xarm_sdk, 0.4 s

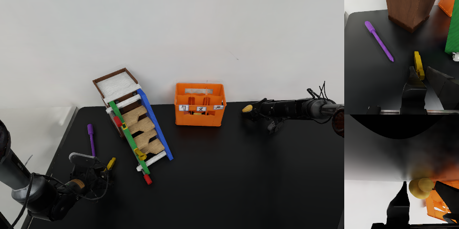R 564 -279 17, 57 53 -63, -67 74 3, 66. L 295 299 22, 67 -19 -72, -28 -96 0, 30. Camera 27 36 628, 65 3 -76, -1 -100 -4
right.set_servo_cartesian([564.1, -278.6, 17.4, 177.4, 51.0, -140.0])
right.set_gripper_position(561)
left.set_servo_cartesian([295.0, 299.0, 22.2, 179.8, -44.0, -16.0])
left.set_gripper_position(260)

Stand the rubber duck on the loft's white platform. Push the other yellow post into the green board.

right.set_servo_cartesian([569.6, -282.9, 19.2, 178.7, 51.1, -139.6])
right.set_gripper_position(566)
left.set_servo_cartesian([295.4, 299.1, 23.3, 179.5, -44.2, -15.7])
